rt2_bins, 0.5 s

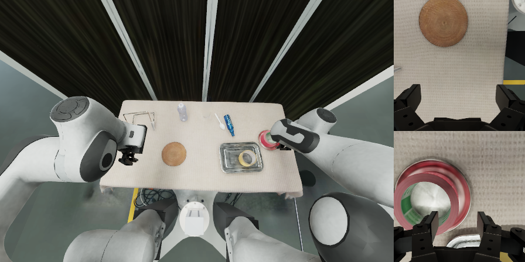R 473 -447 107, 0 -1 -100, -100 -3 0, 46. L 333 260 306, 1 0 -100, -100 -1 -1, 85. Camera 205 2 864, 38 3 -93, 7 -100 0

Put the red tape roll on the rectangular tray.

0 128 128 128 128 128 128 117 128 128 128 128 128 128 0
